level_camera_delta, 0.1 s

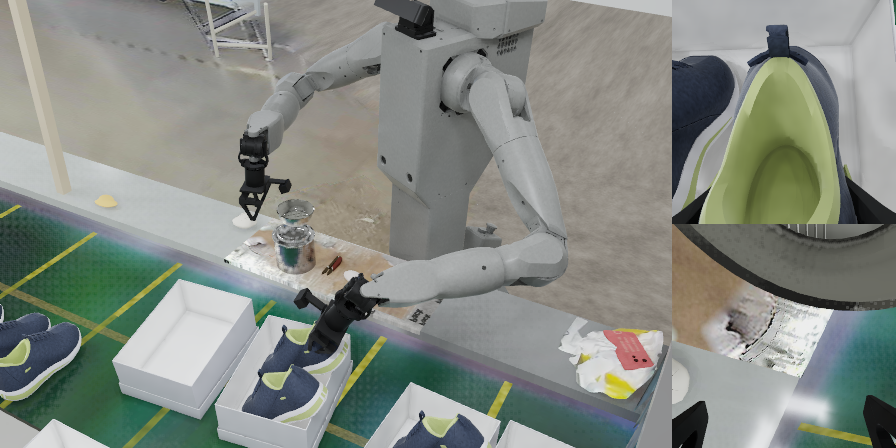R -236 1180 1804, -2 100 -3, -16 -4 -99, 89. L -45 1184 1250, -49 85 20, 35 -2 94, 64. Camera 1351, 0 56 83, 100 0 0

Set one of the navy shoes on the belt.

R500500500500500500499 L516464499500499510459
